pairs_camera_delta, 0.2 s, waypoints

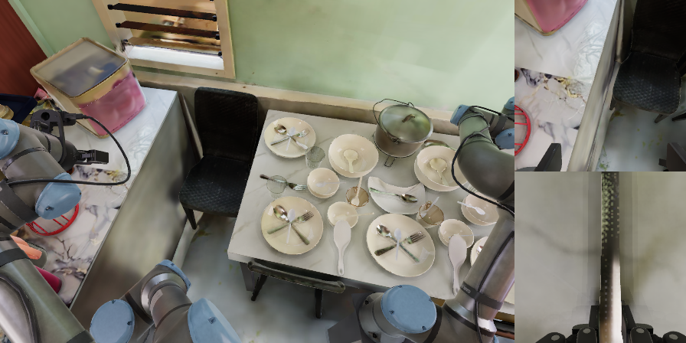R 960 -41 1268, 16 61 78, 48 -74 48, 21. L -452 -27 803, -2 7 100, 100 -5 3, 88. Camera 1075, -3 -55 -83

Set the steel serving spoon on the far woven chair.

R: position x=+0 y=+2 z=+2 rotation rx=+0.1 ry=+0.0 rz=+0.0 grip=-16
